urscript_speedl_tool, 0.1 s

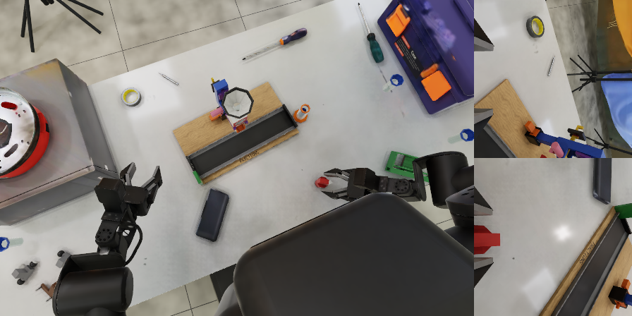R 278 827 81, -69 71 15, 22 1 98, 45. L -240 702 104, 11 53 84, 99 0 -13, 59. Camera 893, 0 98 19, 100 0 0

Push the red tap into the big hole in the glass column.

speedl(in_tool([0.005, -0.004, 0.025, 0.00, 0.00, 0.00]), a=5) # right
rq_move(156) # right
speedl(in_tool([0.000, 0.000, 0.000, 0.00, 0.00, 0.00]), a=5) # left
rq_move(112) # left
